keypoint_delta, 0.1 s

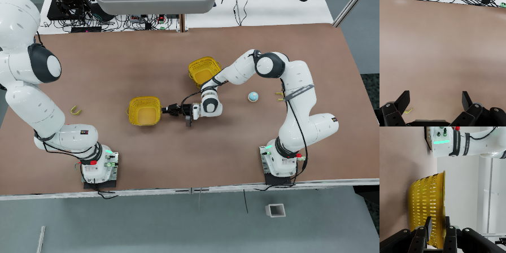R -167 1126 559, -100 0 -3, 0 -100 -1, 26. L -566 765 917, 2 100 4, 99 -2 11, 88. Camera 1197, -1 93 37, 100 1 0

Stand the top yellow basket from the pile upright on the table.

R496493501499503496500494496
